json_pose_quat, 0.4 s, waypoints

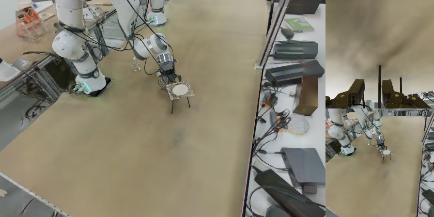R 553 55 41, 48 -63 -61, 80 60 2, 29. Camera 858 -592 752, -34 56 -75, 91 40 -11
{"arm": {"position": [0.553, 0.055, 0.041], "rotation": [0.396, 0.407, 0.801, -0.190], "gripper": 0.029}}

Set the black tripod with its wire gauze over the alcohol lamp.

{"arm": {"position": [0.564, 0.059, 0.030], "rotation": [0.396, 0.424, 0.793, -0.187]}}
